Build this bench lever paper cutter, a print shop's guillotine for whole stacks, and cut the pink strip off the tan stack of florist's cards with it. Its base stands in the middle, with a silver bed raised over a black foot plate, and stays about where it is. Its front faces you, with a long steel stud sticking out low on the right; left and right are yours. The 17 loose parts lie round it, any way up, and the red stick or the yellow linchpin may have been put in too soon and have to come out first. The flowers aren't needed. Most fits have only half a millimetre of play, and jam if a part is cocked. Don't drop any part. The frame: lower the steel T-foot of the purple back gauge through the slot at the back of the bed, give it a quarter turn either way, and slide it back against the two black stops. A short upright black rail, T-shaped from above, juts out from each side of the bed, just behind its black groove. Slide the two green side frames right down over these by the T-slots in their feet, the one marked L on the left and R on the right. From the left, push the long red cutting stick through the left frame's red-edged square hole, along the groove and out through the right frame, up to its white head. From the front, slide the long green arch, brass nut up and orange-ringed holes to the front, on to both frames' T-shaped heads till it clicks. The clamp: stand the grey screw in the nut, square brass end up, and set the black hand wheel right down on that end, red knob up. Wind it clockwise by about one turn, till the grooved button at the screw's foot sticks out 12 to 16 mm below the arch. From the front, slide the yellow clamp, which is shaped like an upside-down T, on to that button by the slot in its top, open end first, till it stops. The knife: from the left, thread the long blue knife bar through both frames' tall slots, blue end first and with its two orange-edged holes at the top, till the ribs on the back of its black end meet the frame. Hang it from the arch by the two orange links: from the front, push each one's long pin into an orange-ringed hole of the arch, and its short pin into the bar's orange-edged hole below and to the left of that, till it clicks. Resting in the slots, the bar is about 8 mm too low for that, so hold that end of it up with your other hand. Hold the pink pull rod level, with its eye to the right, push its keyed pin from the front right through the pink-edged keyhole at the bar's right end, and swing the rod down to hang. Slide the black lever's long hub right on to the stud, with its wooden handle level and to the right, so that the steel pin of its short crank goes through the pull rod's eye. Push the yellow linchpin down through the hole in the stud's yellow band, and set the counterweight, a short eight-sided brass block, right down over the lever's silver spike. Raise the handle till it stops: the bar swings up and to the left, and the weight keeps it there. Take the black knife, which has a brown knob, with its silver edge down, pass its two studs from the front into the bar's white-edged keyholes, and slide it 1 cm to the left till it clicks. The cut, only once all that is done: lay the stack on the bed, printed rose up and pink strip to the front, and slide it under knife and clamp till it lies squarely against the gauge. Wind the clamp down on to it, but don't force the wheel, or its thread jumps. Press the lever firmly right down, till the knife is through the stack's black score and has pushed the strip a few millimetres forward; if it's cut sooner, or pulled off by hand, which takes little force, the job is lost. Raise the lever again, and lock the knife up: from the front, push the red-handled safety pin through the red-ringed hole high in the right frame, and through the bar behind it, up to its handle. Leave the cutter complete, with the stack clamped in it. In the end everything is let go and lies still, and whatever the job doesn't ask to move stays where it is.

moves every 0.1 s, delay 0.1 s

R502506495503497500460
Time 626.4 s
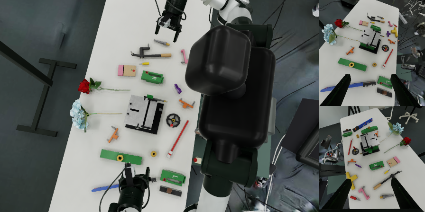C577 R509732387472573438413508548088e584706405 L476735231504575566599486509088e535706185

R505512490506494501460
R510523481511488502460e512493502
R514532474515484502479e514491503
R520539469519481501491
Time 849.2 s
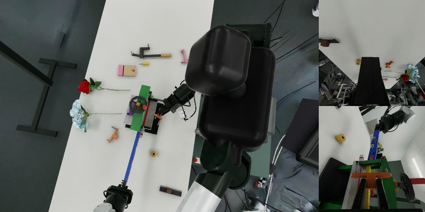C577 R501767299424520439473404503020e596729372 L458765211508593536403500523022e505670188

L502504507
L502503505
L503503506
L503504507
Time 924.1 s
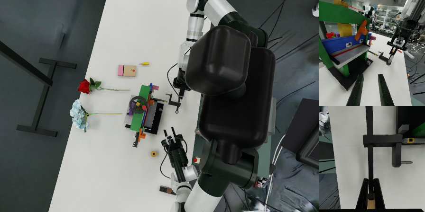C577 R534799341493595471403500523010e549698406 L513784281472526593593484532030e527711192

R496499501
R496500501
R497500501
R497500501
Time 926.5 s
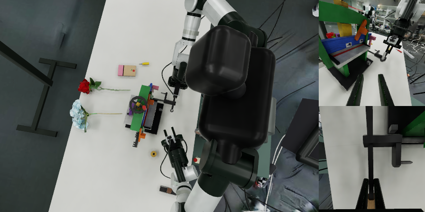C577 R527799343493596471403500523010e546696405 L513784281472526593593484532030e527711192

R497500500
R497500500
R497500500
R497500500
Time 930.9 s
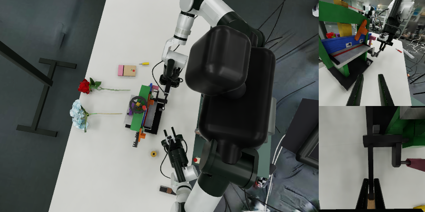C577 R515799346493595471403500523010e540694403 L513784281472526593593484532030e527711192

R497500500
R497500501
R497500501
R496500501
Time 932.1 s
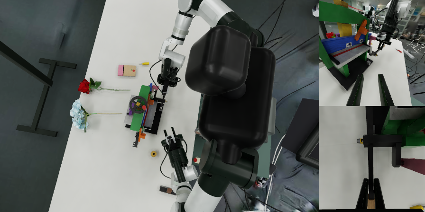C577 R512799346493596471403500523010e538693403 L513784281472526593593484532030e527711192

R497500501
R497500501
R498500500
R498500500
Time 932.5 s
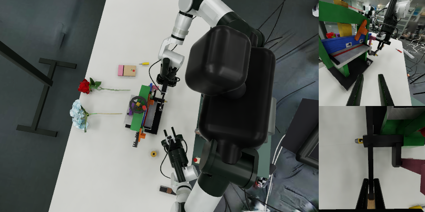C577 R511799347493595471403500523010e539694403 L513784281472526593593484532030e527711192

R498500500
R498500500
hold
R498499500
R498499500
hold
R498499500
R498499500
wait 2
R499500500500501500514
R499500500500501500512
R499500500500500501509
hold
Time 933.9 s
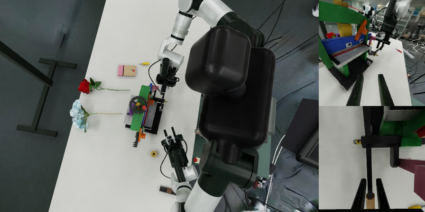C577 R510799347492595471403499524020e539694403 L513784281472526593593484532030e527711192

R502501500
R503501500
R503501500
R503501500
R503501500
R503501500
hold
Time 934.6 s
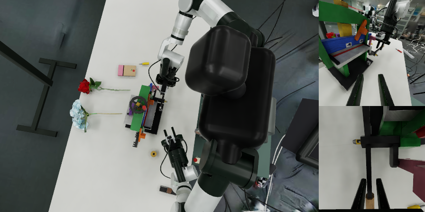C577 R510799347492595471403499524020e539694403 L513784281472526593593484532030e527711192

hold
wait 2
R501492503
R502484505
R499475510501501500500
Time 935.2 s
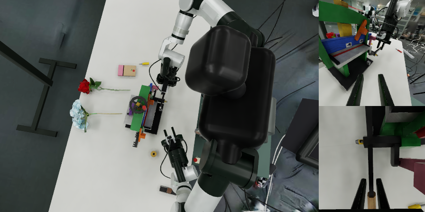C577 R511797347492595471403499523020e540692404 L513784281472526593593484532030e527711192

R497470513501503500500
R489481519501510500511
R484494523501517500511
R478504529501524500506
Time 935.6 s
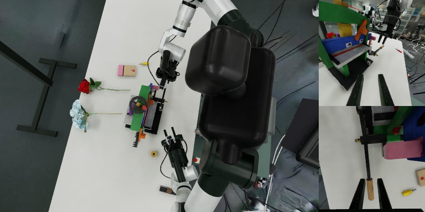C577 R509789353490596472406500533028e542686408 L513784281472526593593484532030e527711192

R474509534501528499500
R472511536501530499500
R472511534501531499500
R474511532500530499500
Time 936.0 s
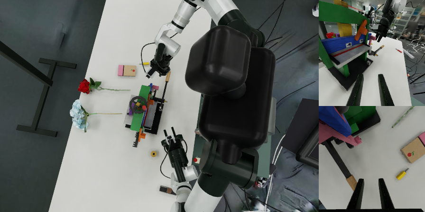C577 R498792367481596480427500569031e544687408 L513784281472526593593484532030e527711192

R473511532500530499500
R473511532501530499500
R474511531501529499500
R479509526500524500500
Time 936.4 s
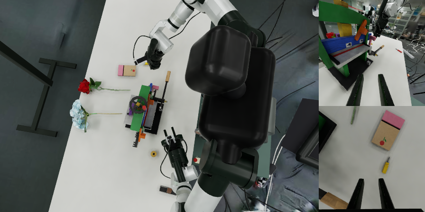C577 R487796381475596490464500593031e543691407 L513784281472526593593484532030e527711192

R482508521500520500500
R488506514500514499500
R492504508500509499500
R495502503500505500500
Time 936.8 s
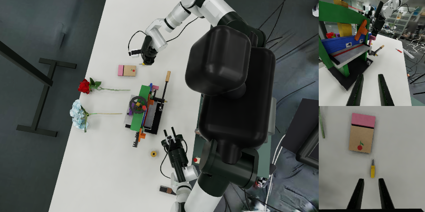C577 R481799389474597497489500599031e541694404 L513784281472526593593484532030e527711192

R497500500
hold
hold
hold
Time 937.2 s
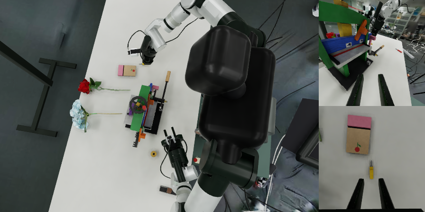C577 R480799390474597498492500600031e541695403 L513784281472526593593484532030e527711192

R497510499
R495521499
R494528498
R495531498
R497524497
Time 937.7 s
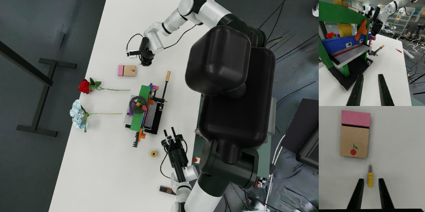C577 R478807390474596498492500600031e538700399 L513784281472526593593484532030e527711192

R498516496
R499508498
R500503499
R500501499500500500469
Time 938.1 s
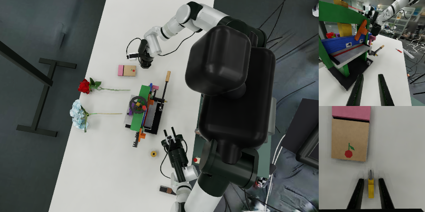C577 R477813390474597498492500600031e536705394 L513784281472526593593484532030e527711192

R500500499500500500469
R500500499500500500482
R500500500500500500489
R500500500500500500489
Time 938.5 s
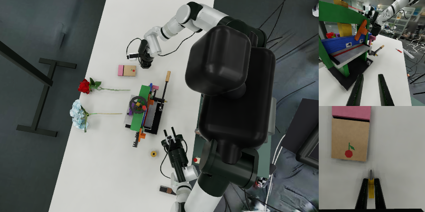C577 R477813389474597498492500600011e537705394 L513784281472526593593484532030e527711192

R500500500500500500489
R500492500
R500485500
R501474502
R502468503
R501473504
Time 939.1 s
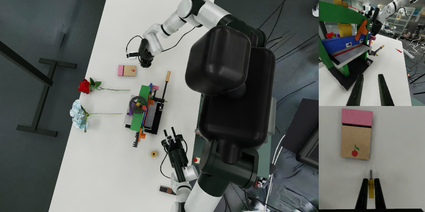C577 R478806388474597498493500600011e538700398 L513784281472526593593484532030e527711192

R501481503
R501491501
R499497502
hold
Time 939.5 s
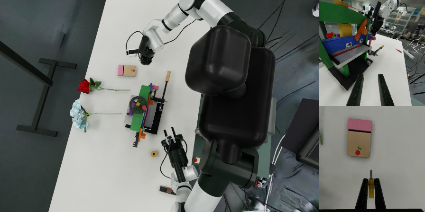C577 R478800389474597498492500600011e539695402 L513784281472526593593484532030e527711192

hold
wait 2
R503497495498504498490 L501497507497502501496
R507496491496508496490 L501494513494505502500
R512494483492515494490 L500487526489510502500
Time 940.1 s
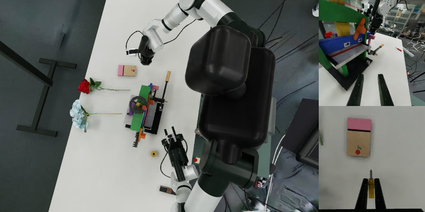C577 R479799388476597497496502600012e539695402 L514784282475529592594486530028e527710191

R517492478489521492490 L499483535484514503500
R521491474487523490490 L499478540485514504500
R515495486492514493490 L499483527491510503500
R515494486492515493490 L502483527493509501500
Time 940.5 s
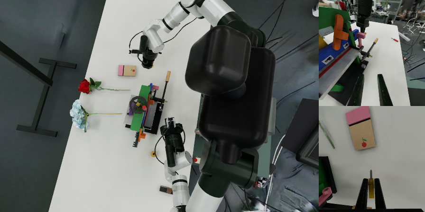C577 R485796379485598488525516596012e540693404 L514779295490548587599495514027e527709191

R511496490494511495490 L499489521491508502500
R514495484492514494490 L496481531487510504500
R520492477488523491490 L498480539481515505500
R525491473486526489490 L498472549482517506500
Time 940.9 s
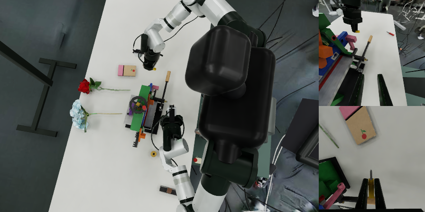C577 R490793372490597479547524585012e543693405 L516775304502564577600499498027e532718198

R525491474486525489490 L498473548483518506500
R524491473486525489490 L501480539485515504500
R523490473486526489490 L500484532488512504500
R524490473486526489490 L501490521491509503500
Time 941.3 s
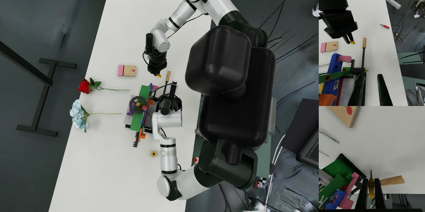C577 R499789360493592462579528555012e548692408 L515766321512581557597502477027e515724222

R524491473486525489490 L501492515494506502500
R525491473486525489490 L501497507497503500500
R524491473486526488490 L501499503e502502505
R524491474486525488490 Le504503501
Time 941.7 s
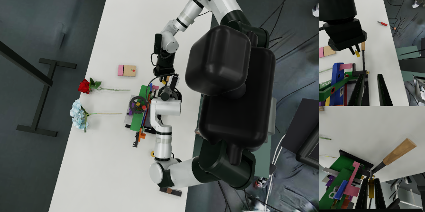C577 R508785349489584446596522515012e554691411 L515763326514585550595502469027e508723232

R524491474487525489490
R522493478489521491490
R521494481490517492490
R514496488493512494490
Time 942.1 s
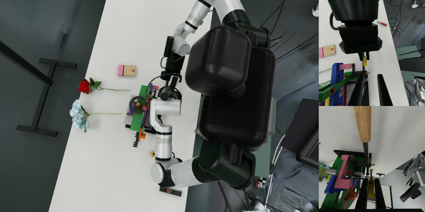C577 R515781338480575437597508479012e560691412 L515763326515585550595502469027e509723233

R511498492496507496490
R506500496498504498490
R504500498
R502501500
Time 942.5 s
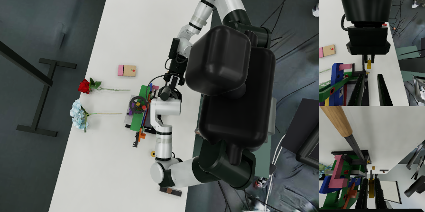C577 R518780335477572435595502469012e562691413 L516763326515585550595502469027e509723233

R502500500
R502500500
R502501500
R502501500
R502501500
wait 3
L499509505
L499518510
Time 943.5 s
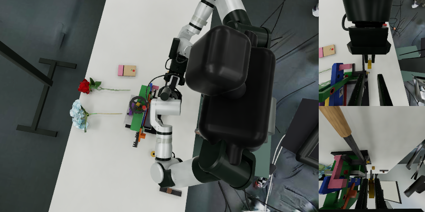C577 R518780335477572435595502469012e562691413 L515764326515585550595502469027e509724233

L502524512500500501500
L504526513
L505520510
L504513507
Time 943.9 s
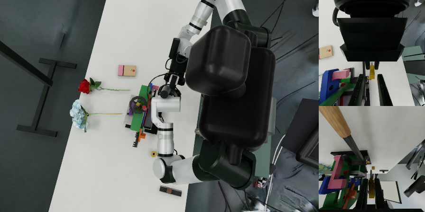C577 R519780335478572435595502469012e562691413 L515773331513585550595503469027e512726236

L502506504
L502503501
L501501500500500500473
L501500500500500500473
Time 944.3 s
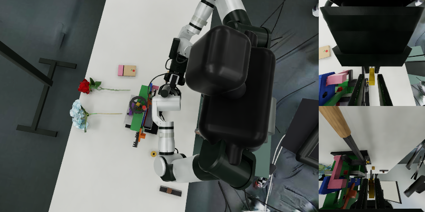C577 R518780335477572435595502469012e562691413 L516775333513586550595503469021e512726238

L501500500500500500487
L500500501500500500490
L500500501500500500490
L500500500500500500490
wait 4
R500499500500499500514
R500499500500500500510
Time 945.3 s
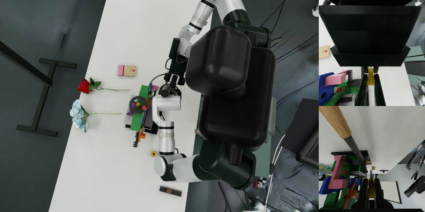C577 R519780336478572435595501469012e562691413 L516775333514586550595503469011e513726238

R499500500500500500507
R498501501
R498501502
R497500502
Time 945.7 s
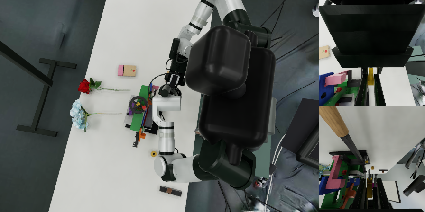C577 R519780335479572434595501470021e562691413 L516775333514586550595503469011e513726238

R497500502
R497500502
R497500502
R497501502
R497501502
R497500502
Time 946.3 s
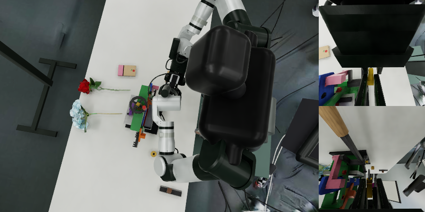C577 R519780335479572434595501470021e562691413 L516775333514586550595503469011e512726238

R497500502
R497500502
R497500502
R497501502
R497501502
R497500502
R498500501
R497500502
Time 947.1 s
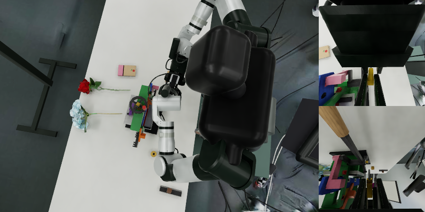C577 R519780335479572434595501470021e562691413 L516775333514586550595503469011e512726238

R497500502
R497500502
R497500502
R497501502
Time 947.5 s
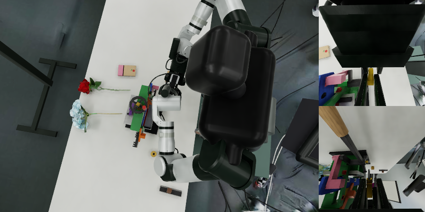C577 R519780335479572434595501470021e563690413 L516775333514586550595503469011e512726238

R497501502
R497500502
R497500502
R497500502
R497500502
R497500502
R497500502
R498495508
R498489513501501502500
R502481521
R506475526
R505481523
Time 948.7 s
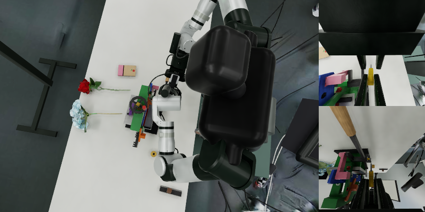C577 R520774340477572434595502470021e565685415 L516775333514586550595503469011e512726238

R504488517
R502494509
R500498505
hold
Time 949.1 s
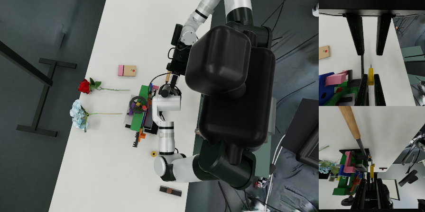C577 R521769345477572435595502469021e570679417 L516775333514586550595503469011e512726238

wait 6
L498501501501500501490e499500500
L493504503502497504490e498499498
L488507505504495509490e497498496
L486508506506495512490e496497494
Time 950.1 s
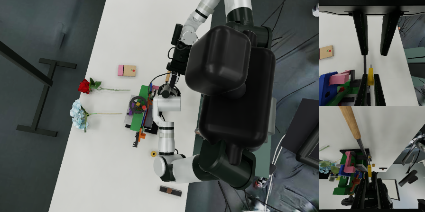C577 R521769346477572435595502469021e570679417 L514776334508585553596508473011e512726237

L487506508509496514490e496496492
L491504509511498514490e495496491
L500501508513502512490e495495490
L508498506513505511490e495495489
